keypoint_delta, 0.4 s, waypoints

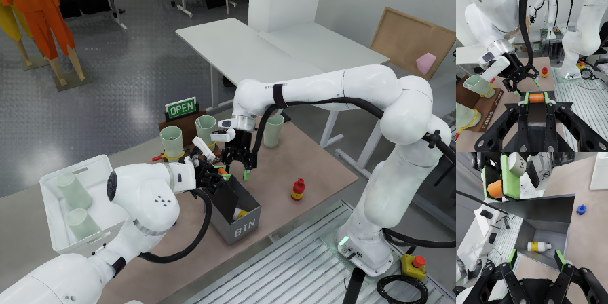R 33 778 626, -13 71 -69, -74 40 55, 83. L -12 671 558, 71 48 51, 58 0 -81, 31. Camera 982, 1 72 70, 100 -1 0

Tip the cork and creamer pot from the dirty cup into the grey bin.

R544487558455480486471477492 L500500500482500525518499474
